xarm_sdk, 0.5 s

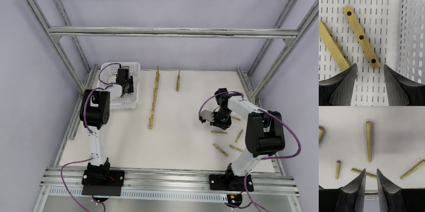R 278 -306 61, -2 0 -100, 100 -7 -2, 16. L 541 267 53, 75 10 -66, 10 -99 -3, 44. Camera -181 15 928, 56 3 -83, 4 -100 -1
right.set_servo_cartesian([278.2, -305.8, 61.3, -179.0, 0.3, 85.9])
right.set_gripper_position(161)
left.set_servo_cartesian([541.2, 266.9, 53.0, -177.2, -48.7, 3.8])
left.set_gripper_position(448)

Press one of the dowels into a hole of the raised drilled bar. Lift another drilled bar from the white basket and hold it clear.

right.set_servo_cartesian([278.1, -305.8, 61.3, -179.0, 0.4, 85.9])
right.set_gripper_position(154)
left.set_servo_cartesian([553.6, 265.3, 50.1, -178.5, -52.8, 3.2])
